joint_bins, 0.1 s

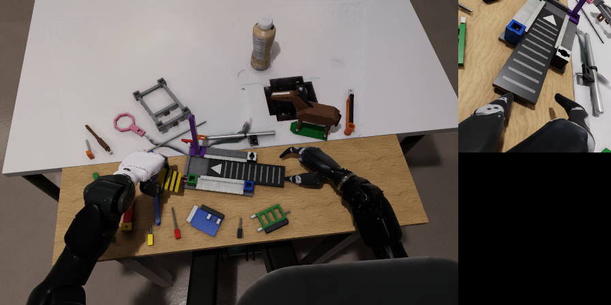R joints -23 -20 9 10 -25 -1 29, 483 -112 26, 12 76 -63, 93 14 34, 51, tips -1 82 174, -2 148 179, -14 100 120, -32 100 119, -50 102 118. L joints -33 36 -21 -12 44 14 -60, 453 201 70, -6 -25 -97, 98 -22 0, 51, tips -2 90 167, -6 154 175, 7 102 116, 26 106 115, 44 111 111. Camera 117 64 872, 44 -3 -90, -8 -100 0

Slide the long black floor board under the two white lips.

127 129 129 128 127 129 128 128 128 128 128 128 128 128 128 128 128 128 128 128 128 128 128 128 128 128 128 128 128 128 9 128 128 128 128 128 128 128 128 128 128 128 128 128 128 128
